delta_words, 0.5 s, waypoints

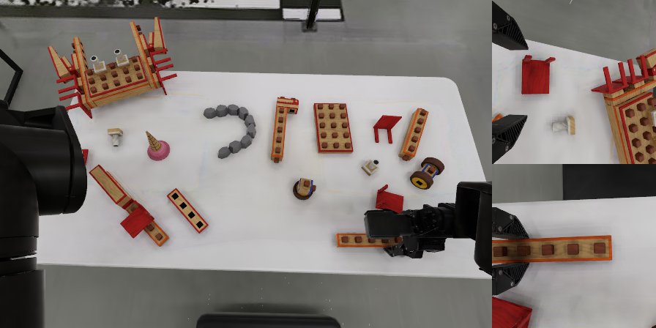R 346 713 100, -1 100 0, 1 0 100, 32. L -459 650 291, -2 86 50, 100 -1 7, 85. Camera 740, 0 92 39, 100 0 0

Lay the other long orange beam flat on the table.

R right 0 close 32 L left 9 down 14 away 2 tipaway 0 open 1
